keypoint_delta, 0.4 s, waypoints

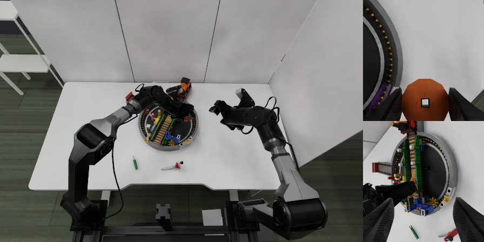R 158 673 424, -42 75 51, 69 63 -36, 61. L 49 768 475, 63 77 5, 76 -61 -22, 45. Camera 939, 2 86 51, 100 -3 0

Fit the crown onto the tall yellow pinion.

R495516514492491503458503460 L453525524505478490581431464
